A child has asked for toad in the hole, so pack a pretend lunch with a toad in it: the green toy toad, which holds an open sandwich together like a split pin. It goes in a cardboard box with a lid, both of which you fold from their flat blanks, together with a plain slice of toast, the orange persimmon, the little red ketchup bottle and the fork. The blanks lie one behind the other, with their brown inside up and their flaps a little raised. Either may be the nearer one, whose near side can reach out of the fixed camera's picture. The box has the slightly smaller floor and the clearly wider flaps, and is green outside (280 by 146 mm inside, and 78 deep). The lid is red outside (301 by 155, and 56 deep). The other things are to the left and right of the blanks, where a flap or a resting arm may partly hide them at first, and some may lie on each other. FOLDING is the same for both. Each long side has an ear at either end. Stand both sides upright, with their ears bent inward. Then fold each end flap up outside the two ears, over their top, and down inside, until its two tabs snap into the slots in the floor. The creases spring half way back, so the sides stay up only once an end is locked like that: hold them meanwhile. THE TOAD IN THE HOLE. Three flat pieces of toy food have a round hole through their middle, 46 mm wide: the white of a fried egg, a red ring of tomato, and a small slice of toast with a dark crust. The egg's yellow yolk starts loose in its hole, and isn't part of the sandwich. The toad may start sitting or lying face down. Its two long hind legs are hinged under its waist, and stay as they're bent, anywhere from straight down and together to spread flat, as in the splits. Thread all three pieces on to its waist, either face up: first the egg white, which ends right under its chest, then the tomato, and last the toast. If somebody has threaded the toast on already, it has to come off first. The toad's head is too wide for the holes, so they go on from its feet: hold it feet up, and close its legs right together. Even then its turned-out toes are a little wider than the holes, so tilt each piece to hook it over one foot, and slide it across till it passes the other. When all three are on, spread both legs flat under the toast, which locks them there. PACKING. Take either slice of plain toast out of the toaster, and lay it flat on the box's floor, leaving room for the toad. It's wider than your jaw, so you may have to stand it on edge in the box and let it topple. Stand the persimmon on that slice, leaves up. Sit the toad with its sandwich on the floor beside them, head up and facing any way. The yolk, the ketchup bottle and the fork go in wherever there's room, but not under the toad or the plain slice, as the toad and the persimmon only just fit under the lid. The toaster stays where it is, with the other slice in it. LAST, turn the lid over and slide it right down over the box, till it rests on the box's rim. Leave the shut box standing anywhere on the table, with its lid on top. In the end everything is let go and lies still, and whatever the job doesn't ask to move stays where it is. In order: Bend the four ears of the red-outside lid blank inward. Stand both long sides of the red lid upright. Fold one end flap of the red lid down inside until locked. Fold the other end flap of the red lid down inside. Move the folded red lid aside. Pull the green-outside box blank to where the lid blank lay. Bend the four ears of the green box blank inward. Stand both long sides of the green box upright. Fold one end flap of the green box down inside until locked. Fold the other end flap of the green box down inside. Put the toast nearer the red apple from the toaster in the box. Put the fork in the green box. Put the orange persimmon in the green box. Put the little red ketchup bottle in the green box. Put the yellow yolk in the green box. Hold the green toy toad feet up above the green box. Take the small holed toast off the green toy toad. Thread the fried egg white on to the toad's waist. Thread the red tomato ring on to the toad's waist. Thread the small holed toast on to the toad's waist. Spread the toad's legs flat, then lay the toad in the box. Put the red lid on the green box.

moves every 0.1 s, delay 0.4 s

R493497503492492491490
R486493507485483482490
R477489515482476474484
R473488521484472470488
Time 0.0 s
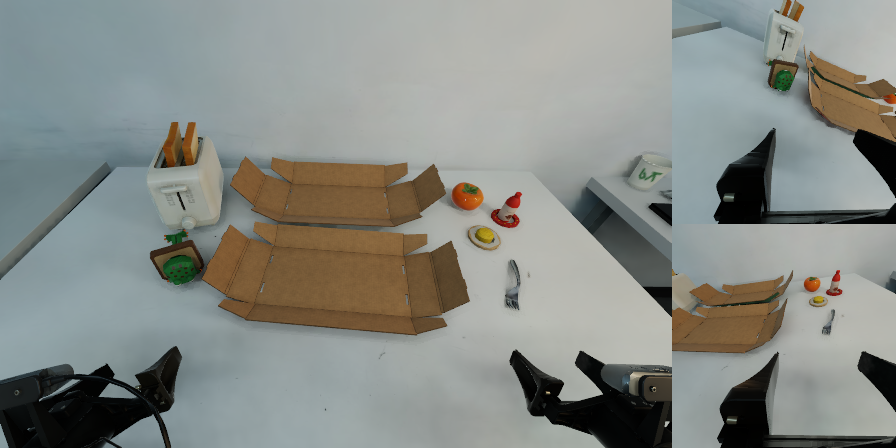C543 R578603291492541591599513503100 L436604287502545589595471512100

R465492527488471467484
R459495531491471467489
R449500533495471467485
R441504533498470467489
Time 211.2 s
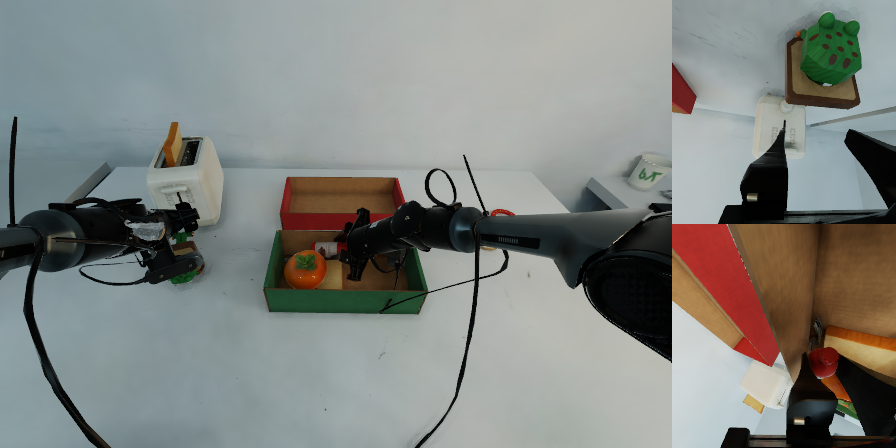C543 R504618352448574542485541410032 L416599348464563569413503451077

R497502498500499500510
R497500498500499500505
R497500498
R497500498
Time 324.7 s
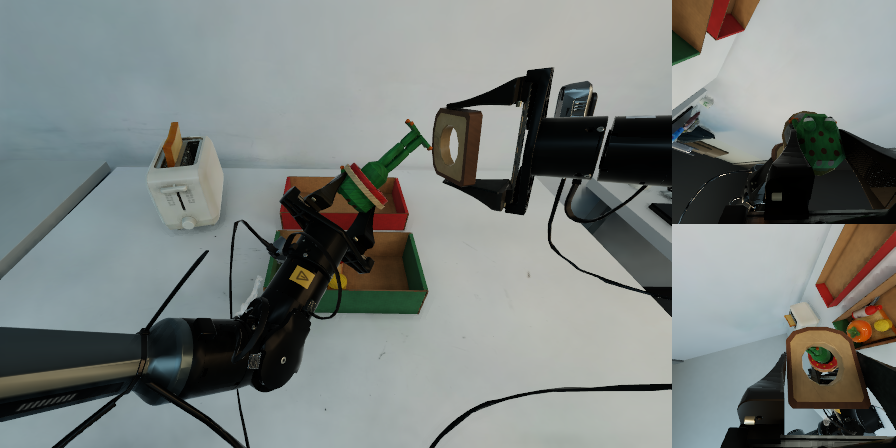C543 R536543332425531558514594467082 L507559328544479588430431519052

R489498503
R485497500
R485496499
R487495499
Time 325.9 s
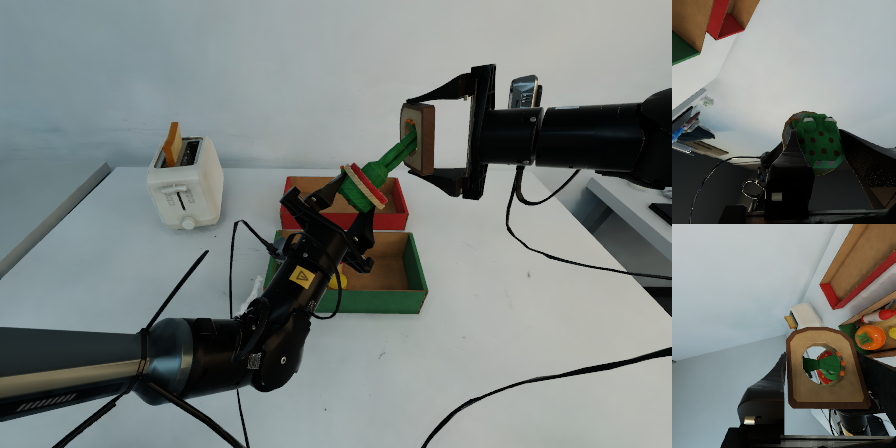C543 R527542338426534558520593470082 L507559328544479588430431519052

R496501497501493480490
R496502496501494479490
R496503496501494480490
R497504496501495481490
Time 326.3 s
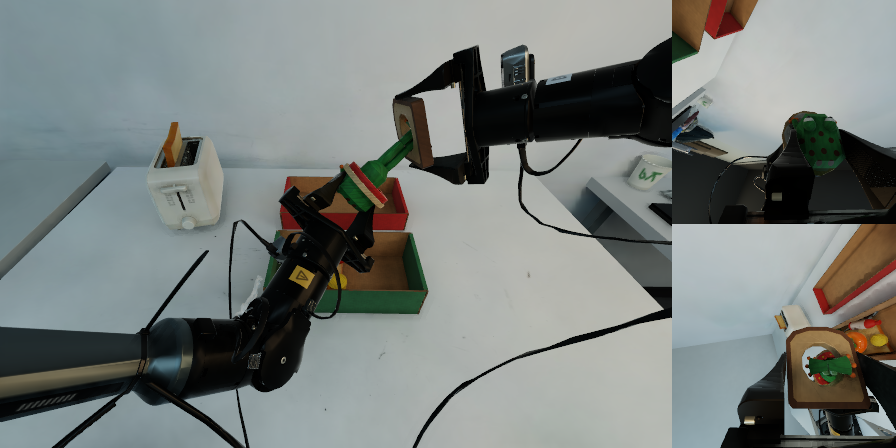C543 R525541338430547554540588475082 L507558328543479588429432518052

R498506496500496484490
R499507495500496486490
R499512494500498490490
R498517493500499493490
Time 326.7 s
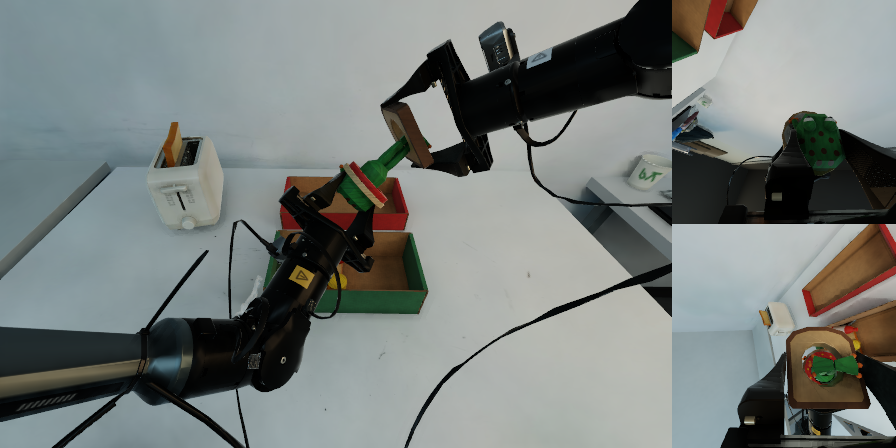C543 R522542337438560550560578480082 L507559328543479588429432518052

R494519493500500496490
R492516493
R491509494
R493505496502502500490
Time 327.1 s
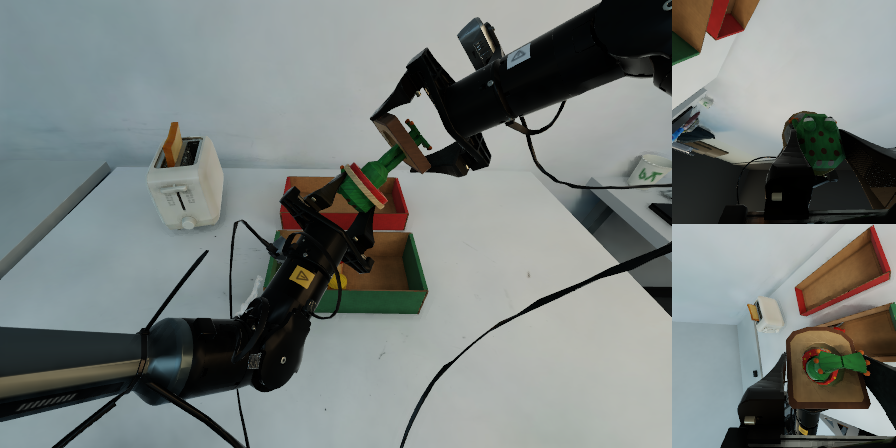C543 R520546335443568547570570483082 L507559328544480588430431519052

R495502497502502500490
R497501497
R498500498
R498499498
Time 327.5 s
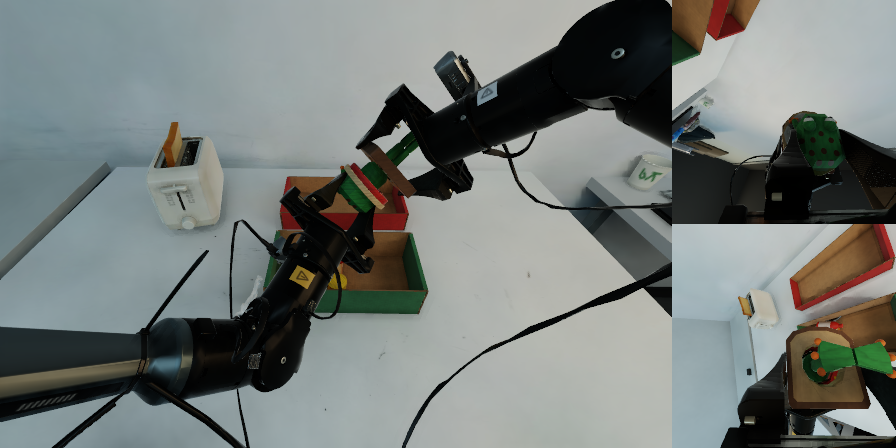C543 R516553333444569545571568483082 L507559328544480588430431519052

R498499498
R498500498
R499499498
R499499498
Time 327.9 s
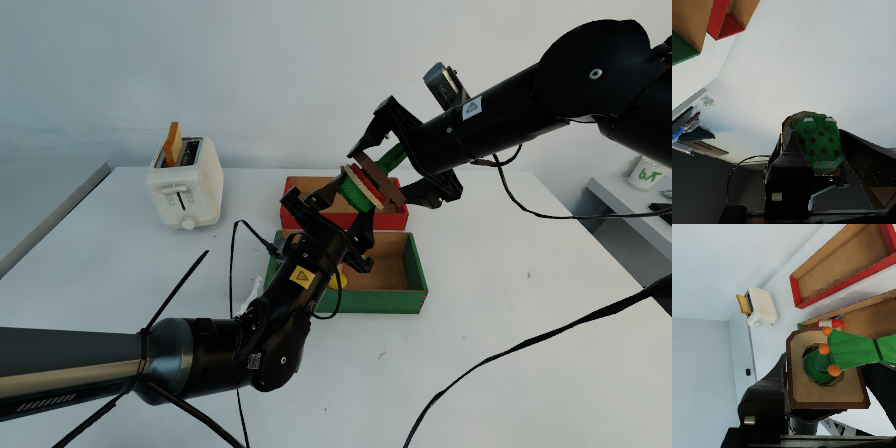C543 R514555332444570545571568483082 L507559328544480588430431519052

R500499498
R500499497
R500499497
R500499497
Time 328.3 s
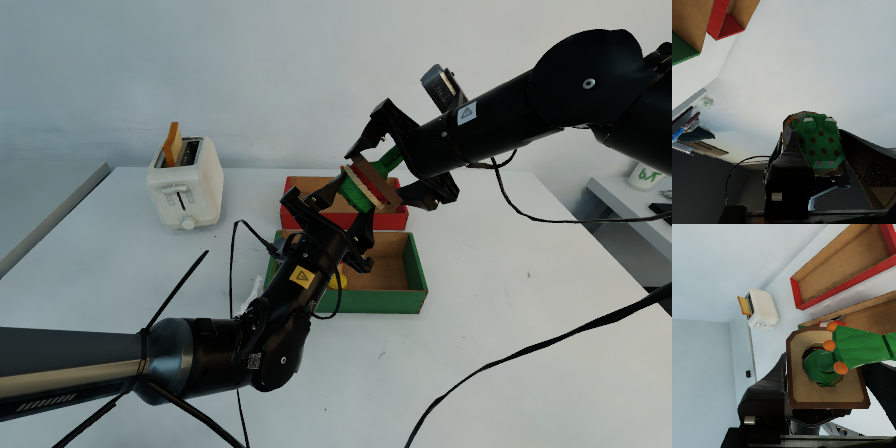C543 R514555332445569547571568483082 L507559328544480588430431519052

R500499497
R501499497
R500499498
R500499498
R501499498
R501499498
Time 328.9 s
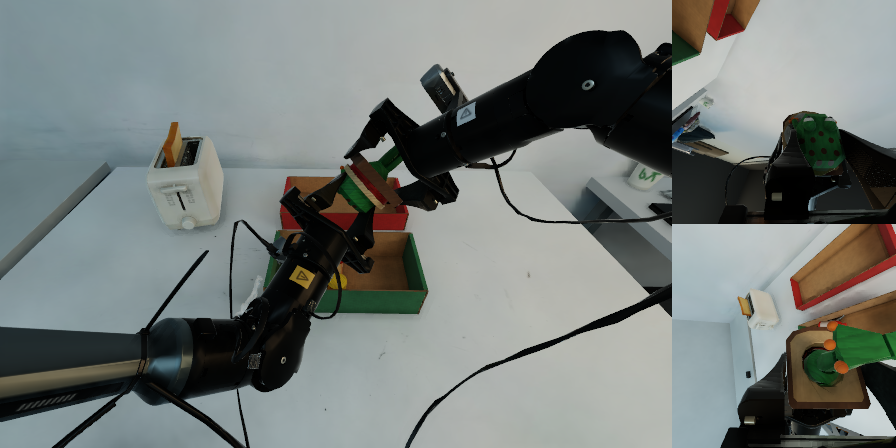C543 R514555332445569548571568483082 L507559328544480588430431519052

R500499498
R500499498500500500519
R501499498500500500519
R501499499500500500513
R503498500
R503498501
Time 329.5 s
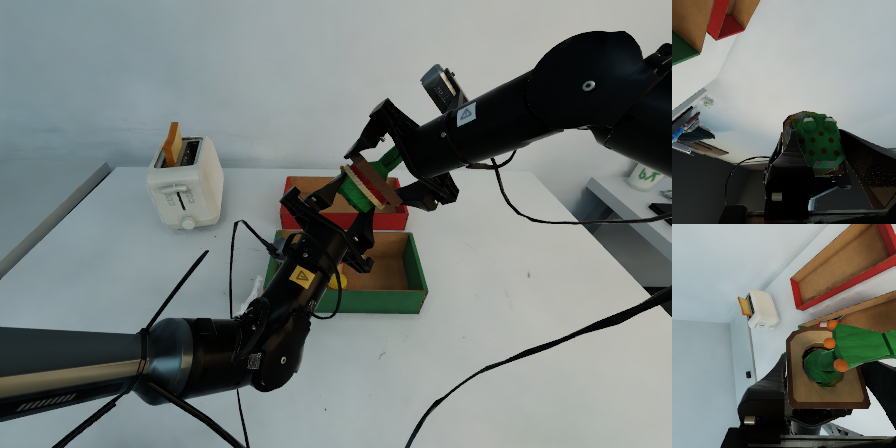C543 R513555332445569548571569483087 L507559328544480588430431519052

R503498501
R503497501
R517482496506507500500
R532466491512513499500
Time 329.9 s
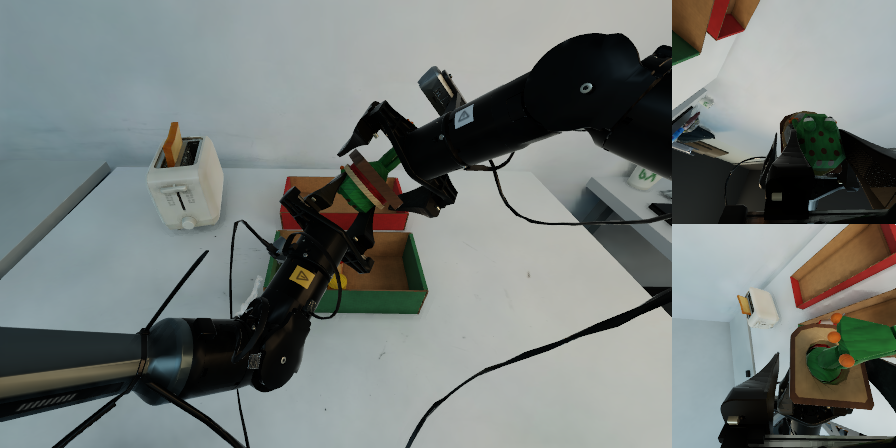C543 R513555332445569547571568483099 L507559328544480588430431519052

R545452490510515507500
R550445493506513515500
R544465499510499504495
R535486502516487488495
R529501503522478475494
R528507504524475470494
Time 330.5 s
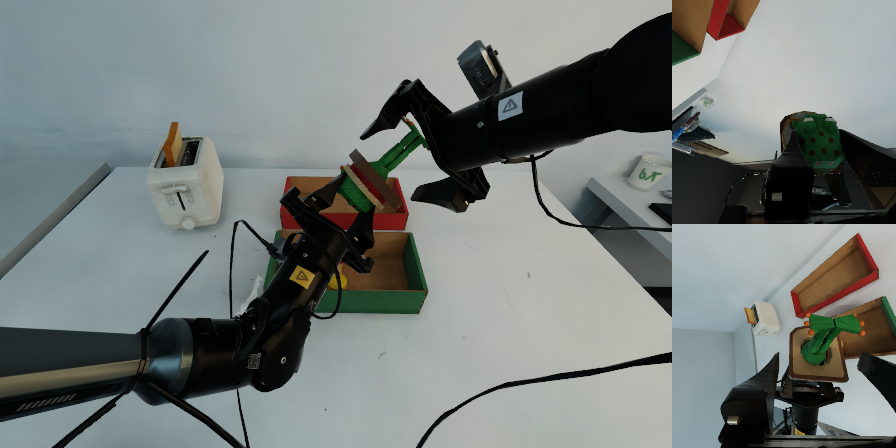C543 R524543328448561560564574481099 L507559328544480588430431519052

R519505503528472467494
R510502502531469464494
R504501501533466462494
R503501502534466461494
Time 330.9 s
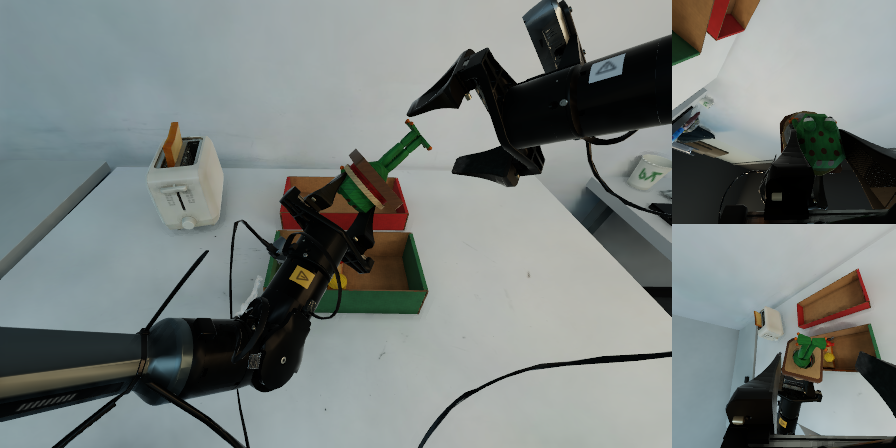C543 R533540329446557562577563509092 L507559328544480588430431519052

R502502503534466461494
R501504504534467461494
R498508509522478474494
R495511513511489486494
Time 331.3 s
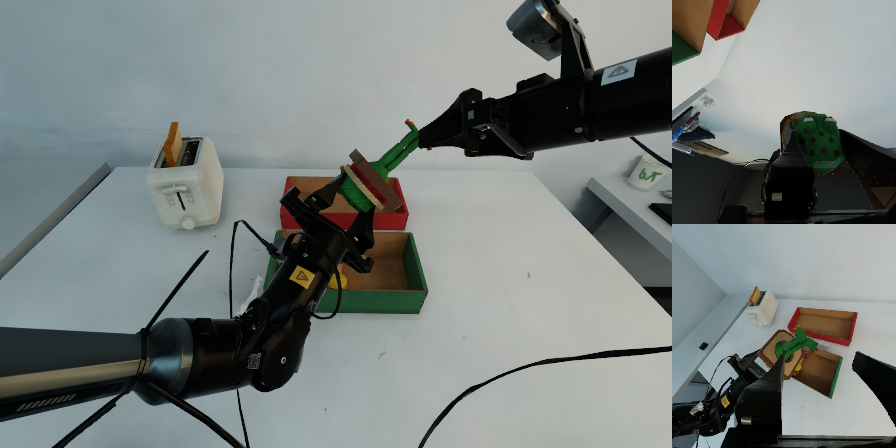C543 R534540329445556563579511560082 L507559328544480588430431519052

R492513516503498496494
R491512516501500499494
R493510514501501500494
R497507512500501500494
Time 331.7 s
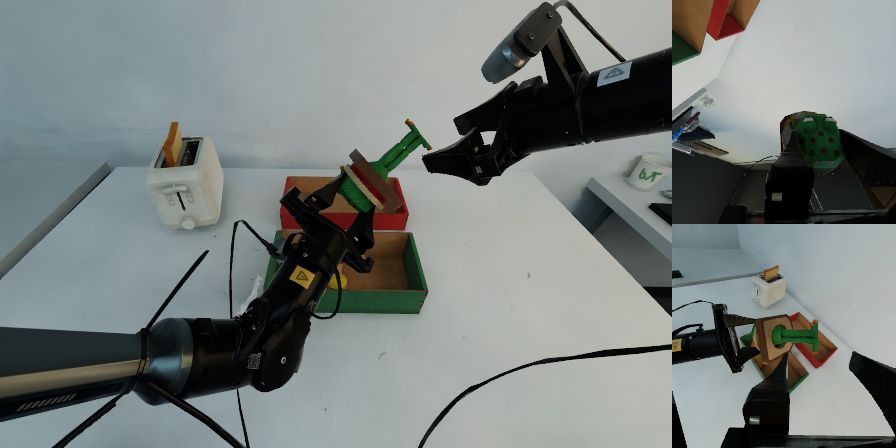C543 R533543331445556562560475576074 L507559328544480588430431519052

R500504508500501500494
R501502505500501500494
R501500504501501500494
R502499504501501500494
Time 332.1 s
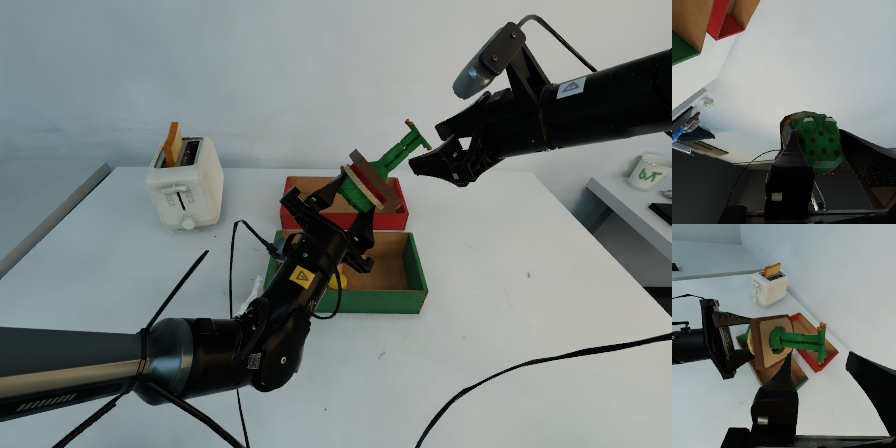C543 R530546334445556562560475576067 L507559328544480588430431519052

R502500503501501500494
R502500503500501500494
R502500503500501500494
R502499503500501500494
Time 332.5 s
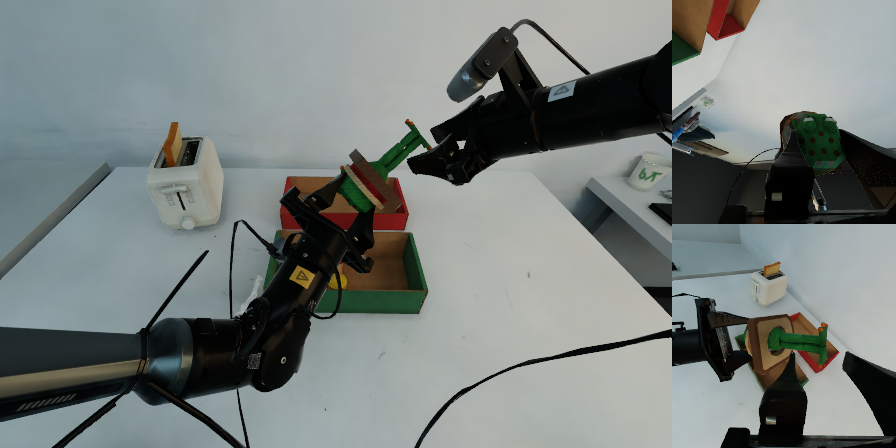C543 R530546334445556562560475576057 L507559328544480588430431519052

R502499503500501500494
R502499503501501500494
R502500503501501500494
R502500503501501499494
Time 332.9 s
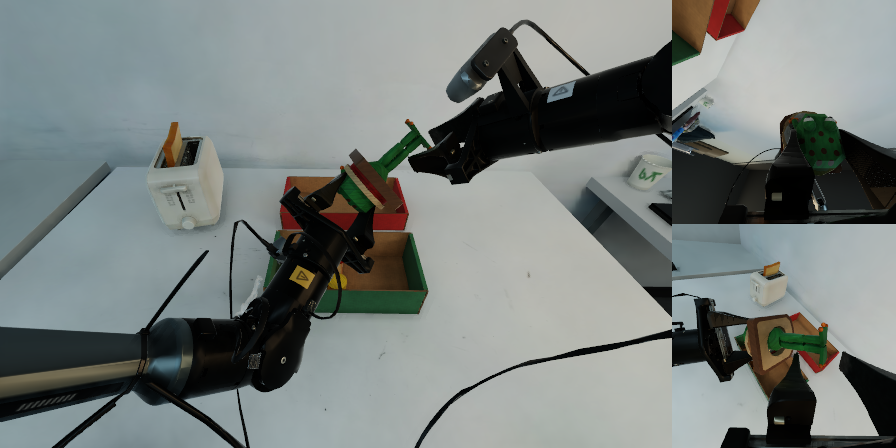C543 R530546334445556562560475576050 L507559328544480588430431519052

R503499503500501500494
R503499503500501500494
R503499503500501500494
R502499503500501500494
